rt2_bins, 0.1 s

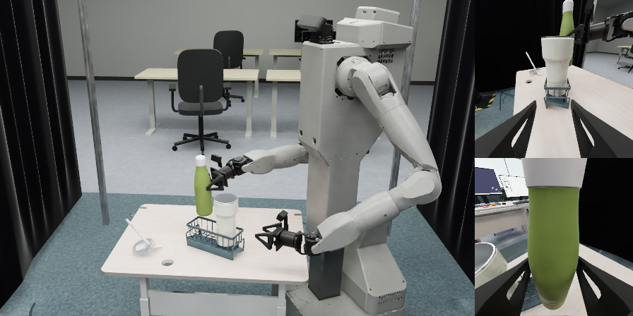R 584 -56 248, 91 38 -16, 38 -92 0, 71. L 430 224 142, 65 -76 -5, -76 -65 -1, 58. Camera 1021 1658 1012, -30 -89 -34, -95 32 0

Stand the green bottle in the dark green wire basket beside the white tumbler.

0 129 132 127 128 128 129 173 128 128 128 128 128 128 90
